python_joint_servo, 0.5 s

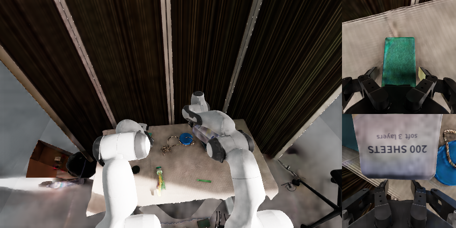R joints 8 60 3 -62 -3 122 107, 760 -114 46, 0 0 -100, -64 77 0, 46. L joints 6 37 -7 -121 -35 179 4, 637 276 16, 37 -8 -93, -22 -98 0, 85. Camera -104 66 1131, 67 0 -74, -2 -100 -2
right.servo_j([0.142, 1.055, 0.057, -1.078, -0.057, 2.124, 1.863])
right.gripper.move(0.046)
left.servo_j([0.106, 0.640, -0.129, -2.113, -0.617, 3.122, 0.067])
left.gripper.move(0.085)

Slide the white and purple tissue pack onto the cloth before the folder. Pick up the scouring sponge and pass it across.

right.servo_j([0.137, 1.049, 0.059, -1.091, -0.055, 2.136, 1.858])
left.gripper.move(0.081)
